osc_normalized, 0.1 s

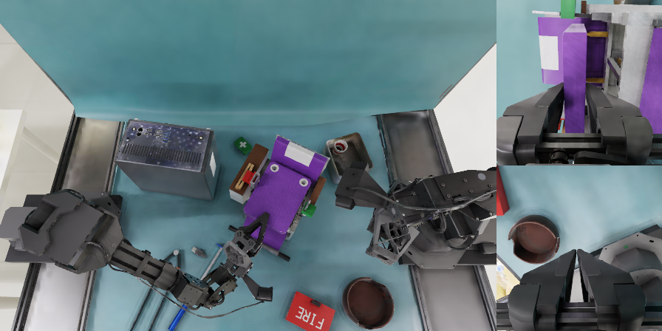R -49 -245 247, 0 1 -100, 89 -46 0, 0. L -7 -22 160, 78 -62 2, 1 -1 -100, 20. Camera -189 14 860, 42 1 -91, 1 -100 0

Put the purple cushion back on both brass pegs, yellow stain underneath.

[0.000, 0.000, 0.000, 0.000, 0.000, 0.000, 1.00, 0.003, 0.001, -0.009, 0.000, 0.000, 0.000, 1.00]
